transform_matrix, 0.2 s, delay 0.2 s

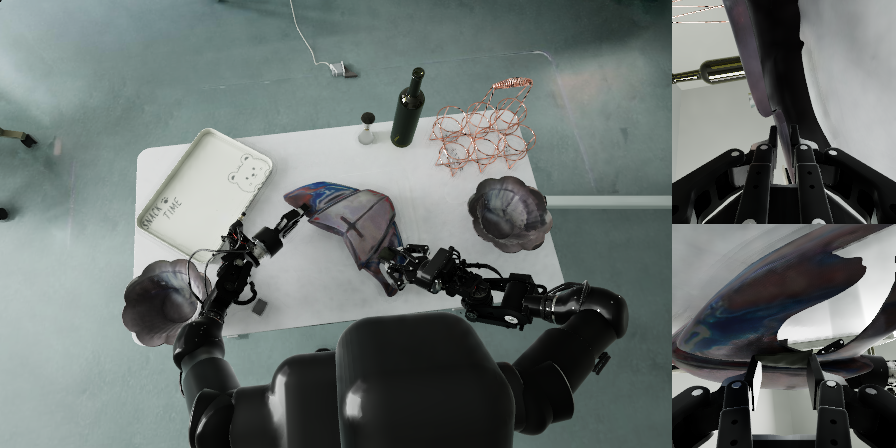R 327 -98 80, 56 66 -50, -72 69 11, 38. L 477 118 75, 67 -72 -19, -3 23 -97, 15. Camera 74 49 1166, 31 -1 -95, -8 -100 -1
right matrix: -0.415 -0.720 0.556 0.327 -0.303 0.685 0.662 -0.098 -0.858 0.107 -0.503 0.080; gripper: 0.038
left matrix: -0.741 -0.029 0.671 0.477 -0.658 0.230 -0.717 0.118 -0.133 -0.973 -0.190 0.075; gripper: 0.015

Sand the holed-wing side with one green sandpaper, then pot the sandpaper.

right matrix: -0.469 -0.633 0.616 0.342 -0.232 0.761 0.605 -0.119 -0.852 0.141 -0.504 0.074; gripper: 0.000
left matrix: -0.748 -0.042 0.662 0.473 -0.649 0.256 -0.717 0.119 -0.139 -0.966 -0.219 0.066; gripper: 0.000
